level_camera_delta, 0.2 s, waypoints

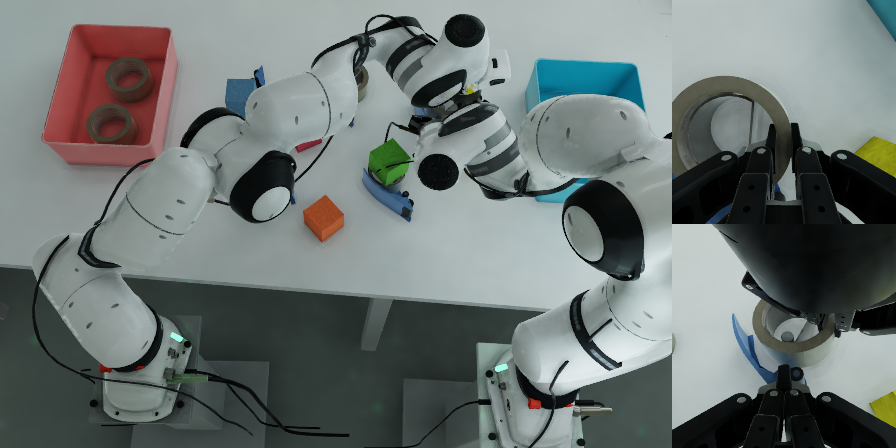R 239 1122 739, 15 66 74, 94 13 -30, 0. L 307 1138 786, 22 96 19, 74 -4 -67, 14. Camera 1195, 1 92 40, 100 -1 0

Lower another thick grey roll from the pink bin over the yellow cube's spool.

R499508496498500500499 L496520502502502505486
